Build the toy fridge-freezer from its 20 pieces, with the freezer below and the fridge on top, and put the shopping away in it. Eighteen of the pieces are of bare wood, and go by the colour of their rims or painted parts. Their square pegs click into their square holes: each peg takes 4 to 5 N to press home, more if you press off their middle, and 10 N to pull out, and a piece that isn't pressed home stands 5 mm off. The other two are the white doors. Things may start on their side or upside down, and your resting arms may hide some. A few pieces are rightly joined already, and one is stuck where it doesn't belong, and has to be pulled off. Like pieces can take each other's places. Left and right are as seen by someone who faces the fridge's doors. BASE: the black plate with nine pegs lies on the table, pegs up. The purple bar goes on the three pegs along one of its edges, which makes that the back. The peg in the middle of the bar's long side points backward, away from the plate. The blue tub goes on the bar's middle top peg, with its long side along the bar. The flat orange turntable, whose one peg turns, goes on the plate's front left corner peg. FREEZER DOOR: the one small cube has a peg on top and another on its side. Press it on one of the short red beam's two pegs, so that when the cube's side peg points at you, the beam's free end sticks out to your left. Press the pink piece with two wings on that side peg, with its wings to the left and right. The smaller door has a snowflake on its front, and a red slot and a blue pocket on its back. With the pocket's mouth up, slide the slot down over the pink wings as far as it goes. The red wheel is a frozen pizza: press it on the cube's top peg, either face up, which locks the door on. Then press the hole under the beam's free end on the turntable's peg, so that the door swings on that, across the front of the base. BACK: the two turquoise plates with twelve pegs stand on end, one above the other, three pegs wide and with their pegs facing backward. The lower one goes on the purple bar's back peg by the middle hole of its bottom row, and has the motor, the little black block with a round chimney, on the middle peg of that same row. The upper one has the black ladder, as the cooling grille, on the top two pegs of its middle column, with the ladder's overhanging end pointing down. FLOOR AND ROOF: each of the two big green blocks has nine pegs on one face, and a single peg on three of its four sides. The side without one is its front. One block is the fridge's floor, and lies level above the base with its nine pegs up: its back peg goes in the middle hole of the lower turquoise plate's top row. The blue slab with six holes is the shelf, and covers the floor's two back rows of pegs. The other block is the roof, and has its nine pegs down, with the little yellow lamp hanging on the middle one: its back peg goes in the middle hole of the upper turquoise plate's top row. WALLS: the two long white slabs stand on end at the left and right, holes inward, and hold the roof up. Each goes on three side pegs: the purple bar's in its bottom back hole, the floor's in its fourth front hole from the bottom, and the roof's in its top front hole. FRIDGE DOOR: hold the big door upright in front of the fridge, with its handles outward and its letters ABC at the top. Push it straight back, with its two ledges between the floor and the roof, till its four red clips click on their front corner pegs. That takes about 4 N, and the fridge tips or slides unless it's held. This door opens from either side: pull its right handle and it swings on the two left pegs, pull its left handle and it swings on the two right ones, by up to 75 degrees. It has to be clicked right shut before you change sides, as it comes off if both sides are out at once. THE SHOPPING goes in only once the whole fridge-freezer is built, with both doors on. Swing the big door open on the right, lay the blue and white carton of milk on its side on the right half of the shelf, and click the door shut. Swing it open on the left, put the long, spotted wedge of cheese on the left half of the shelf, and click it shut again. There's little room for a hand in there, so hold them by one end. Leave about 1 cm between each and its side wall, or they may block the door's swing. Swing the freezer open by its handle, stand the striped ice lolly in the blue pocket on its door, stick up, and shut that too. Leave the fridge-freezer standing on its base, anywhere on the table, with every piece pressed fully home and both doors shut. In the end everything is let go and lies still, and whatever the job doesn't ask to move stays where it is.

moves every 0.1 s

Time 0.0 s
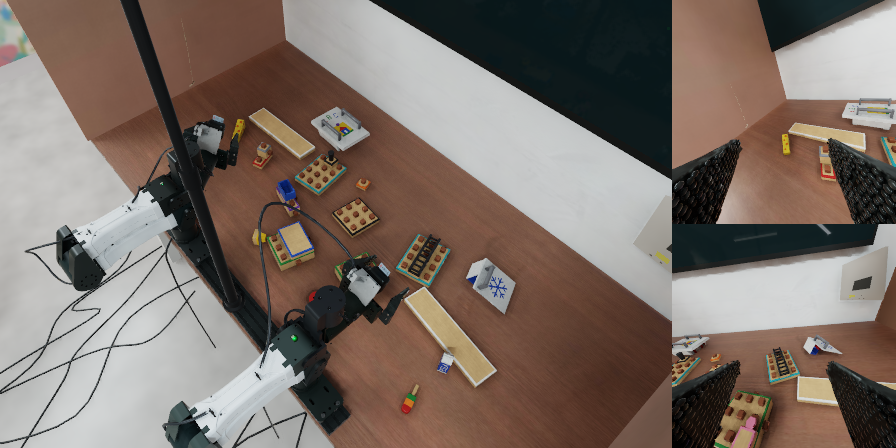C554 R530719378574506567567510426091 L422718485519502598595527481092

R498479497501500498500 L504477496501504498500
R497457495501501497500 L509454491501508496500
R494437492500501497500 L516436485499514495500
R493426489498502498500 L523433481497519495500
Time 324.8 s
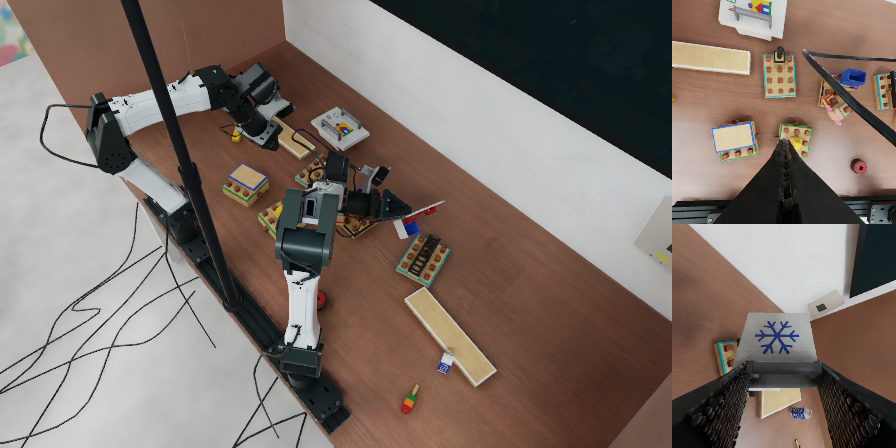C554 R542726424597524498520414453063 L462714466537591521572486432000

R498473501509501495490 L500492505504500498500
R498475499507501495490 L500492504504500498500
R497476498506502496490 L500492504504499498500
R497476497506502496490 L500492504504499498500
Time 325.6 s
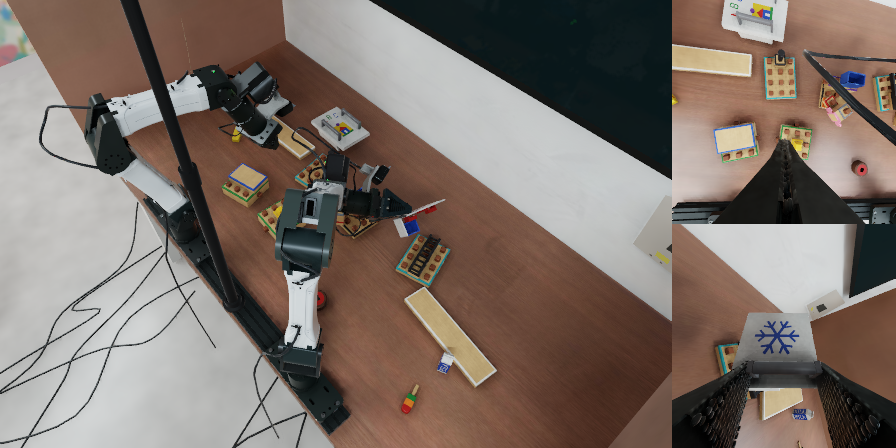C554 R542725424597524499520415452063 L462713466538590522572486432000

R498475498506501496490 L500495503
R497476498506502496490 L499497502
R497476498506502496490 L500497502
R498475500508501495490 L499497502
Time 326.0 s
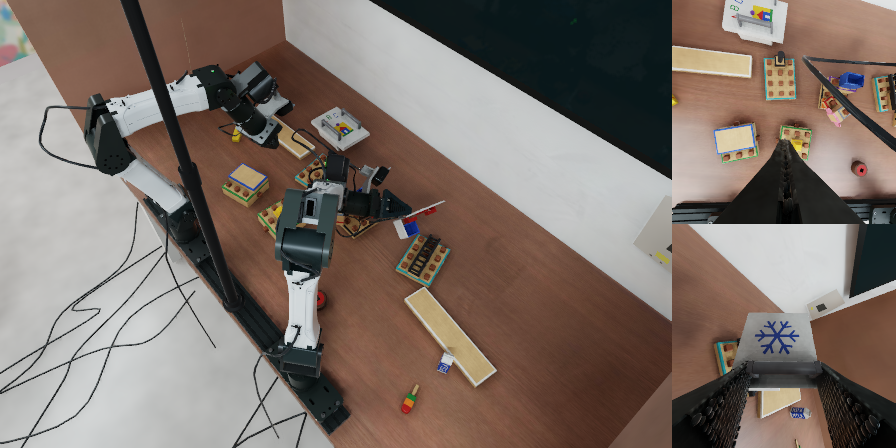C554 R542726424597524498520414453063 L462713466538590523572486432000

R491471506505497493490 L496494505508505499500
R483470509499493491490 L492491508514510498500
R477471509491490490490 L488488509518515498500
R477471508487490490490 L486488510520517499500
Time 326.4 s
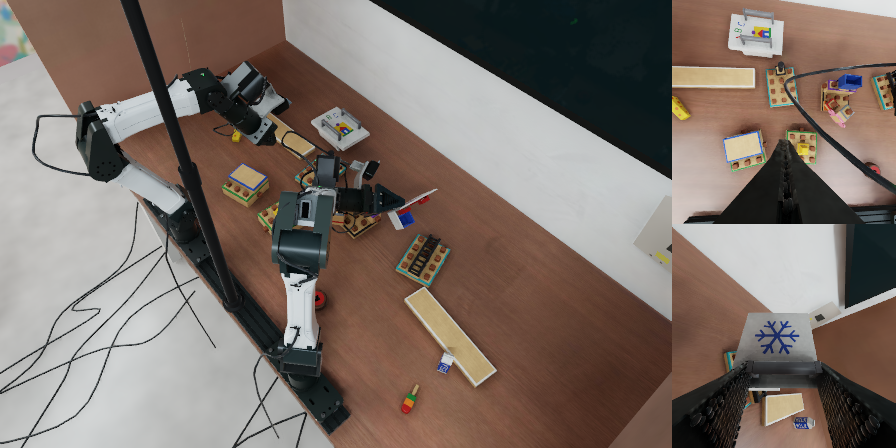C554 R537723429598518508520414453063 L460711468544585529565492425000

R478472505484490490490 L491493507515513501500
R479473504484490490490 L495497504509508502500
R478474505482490490490 L498500503504504502500
R477476507481489490490 L498500503503502501500
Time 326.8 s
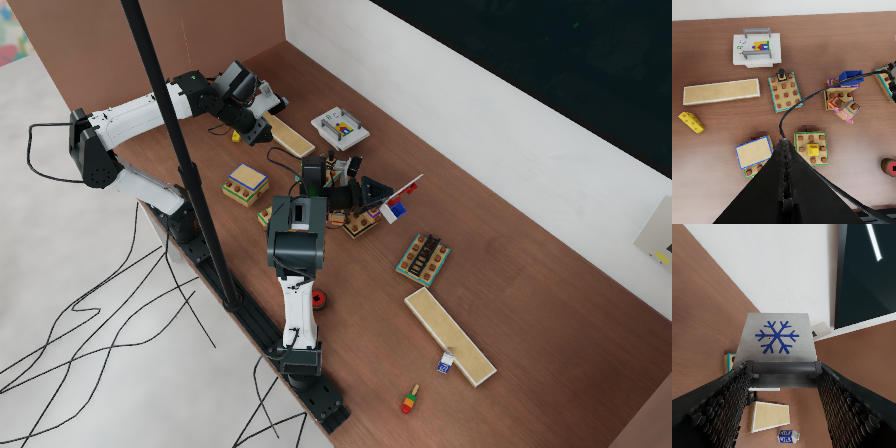C554 R531720433598511519517407466063 L458710469547582533559499419000

R475478510480488489490 L498500503
R473480512479486489490 L499500502
R472482514477485489490 L499499502
R470485516476484489490 L499498502
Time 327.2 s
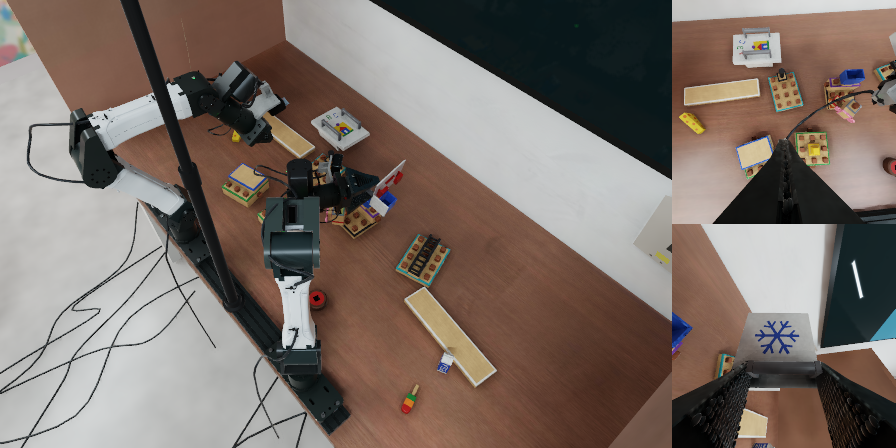C554 R523716437595505531510402485063 L458710469546582533558500419000

R470483518479483489490 L499498502
R469482519480482490490 L499498502
R469481520482482490490 L499498502
R468478520484481490490 L499498502
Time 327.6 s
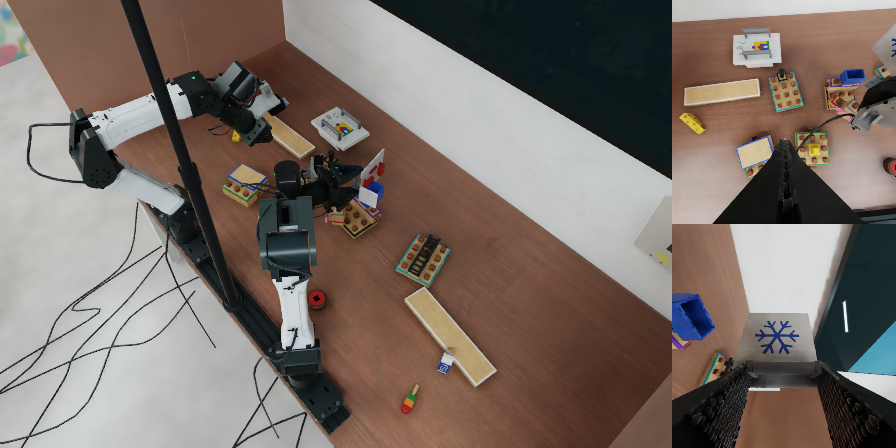C554 R514716443589505545501400510063 L458710469546582533558500418000

R468474521487481490490 L499498502
R468470522489481491490 L499499502
R467470521489481491490
R469469521491482492490
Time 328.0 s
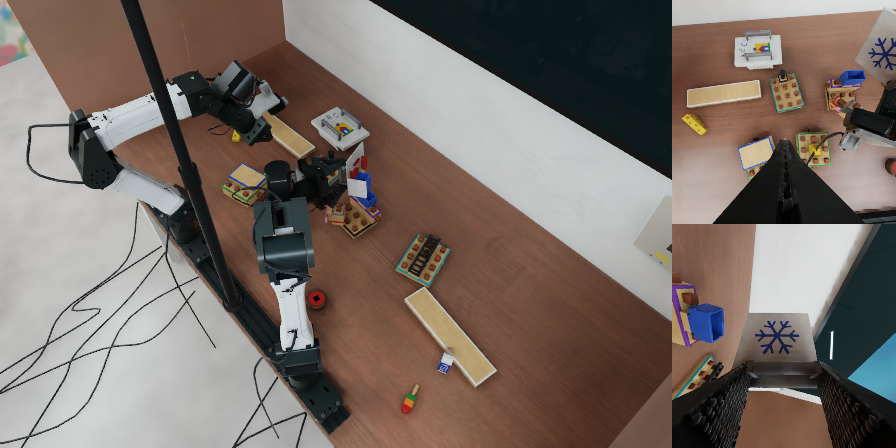C554 R505716448581508559488405530063 L458709470547582534558501418000

R475467518496485495490
R480471515499488497490 L500499501
R483473513502490498490 L500498501
R484476512503492498490 L501497501
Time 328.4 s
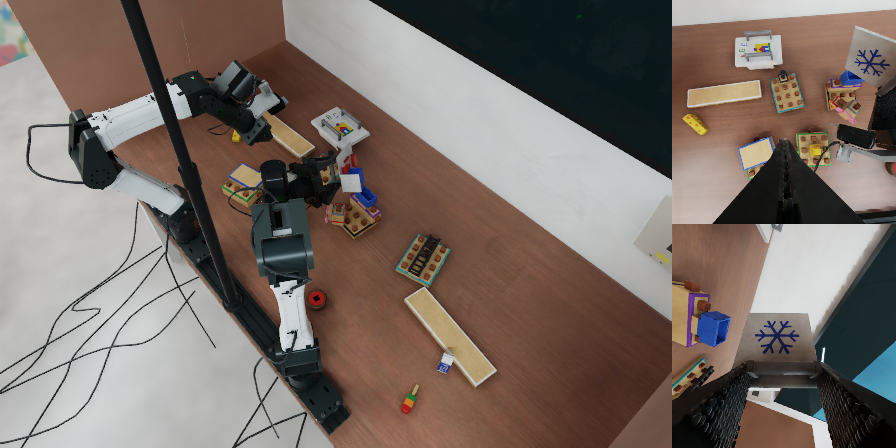C554 R500717451574511566480410538063 L458709470547582534558501418000

R487476510504494499490 L501497501
R488477509504494500490 L501496501
R488480509504495500490 L501496501500500499500
R488481509503494500490 L502495501
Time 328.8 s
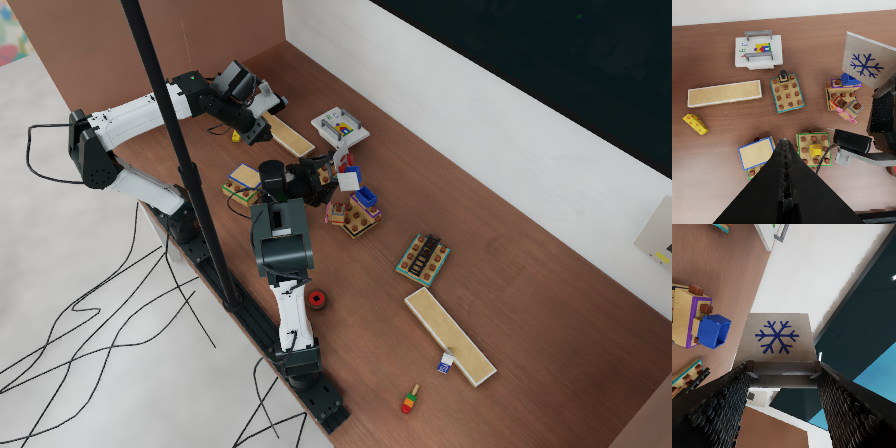C554 R499717452572512568477411540063 L458709470547582534558501419000

R487483509502494500490 L502494501
R487485510502494499490 L502494501501500498500
R489483509504495500490 L502494501
R491482508504496500490 L502494501
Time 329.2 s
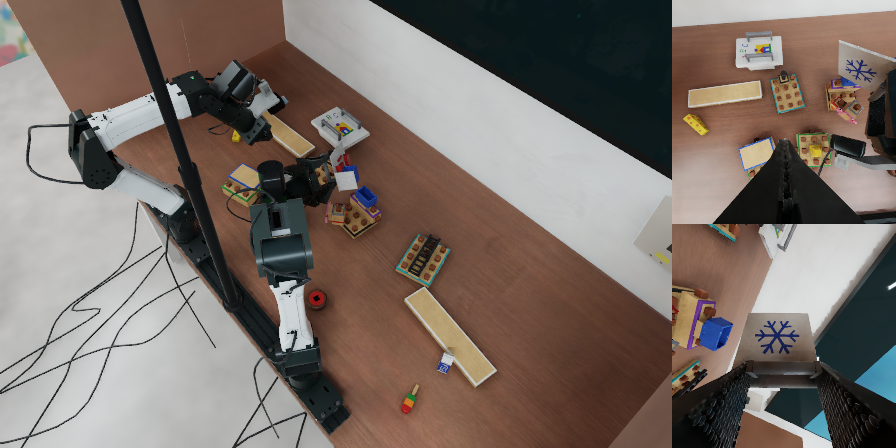C554 R497718453570513570474413542063 L458709470547582534558501419000

R492482507505497501490 L502495500
R493482507505498501490 L502495500
R493482506506498501490 L502495501
R493482506506498501490 L502495501
R493482506506498501490 L502495500
R493482506506498502490 L502495500
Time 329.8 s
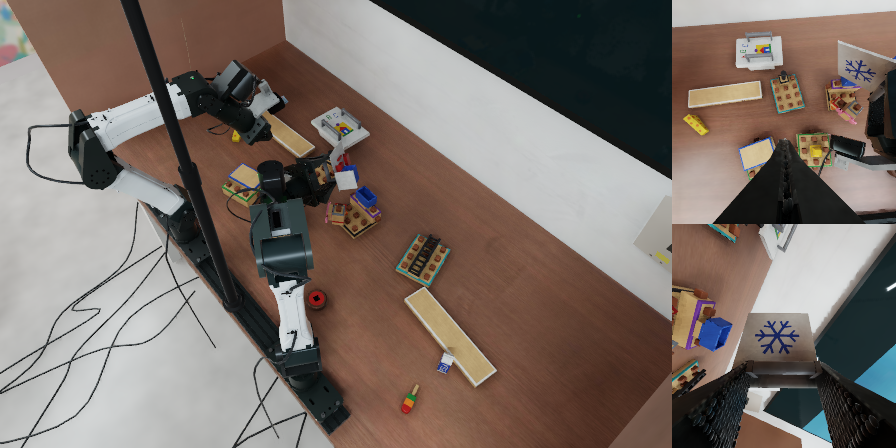C554 R497718453570513570473413542063 L458709470547581534558501419000

R493482506505498502490 L502495501
R493482506506498502490 L502495501
R493482506506498502490 L502495500
R493481507507498502490 L502495500
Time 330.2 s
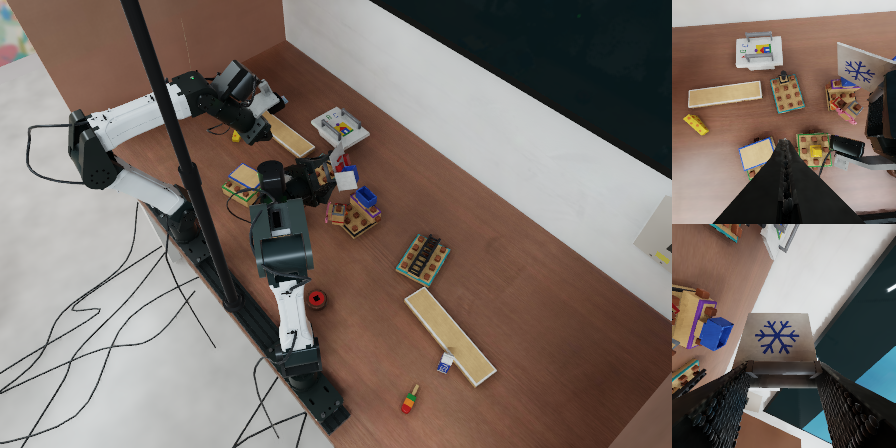C554 R497718453570513570473414543063 L458709470547581534558501419000

R493481507507498502490 L502495500
R493481507506498502490 L502495500
R493481507506498502490 L502495500
R493481507507498502490 L502495500
R493481507507498502490 L502495500
R493481507506498502490 L502495501
R493481507506498502490 L501495501
R493481507507498502490 L501496501
R493481507507498502490 L501497500
R493481507506498502490 L501497500
R493481506506498502490 L501497500
R493481507507498502490 L501497500
R493481507507498502490 L501497500
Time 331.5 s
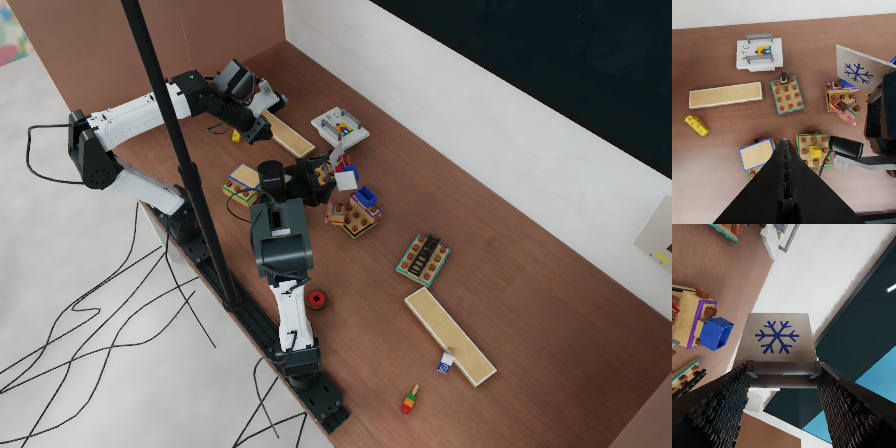C554 R497718453570513570473414543063 L458708470547581535558501419000

R493481506506498502490 L501498500
R490473509509497503490
R487465511512497503490
R488466511512497503490
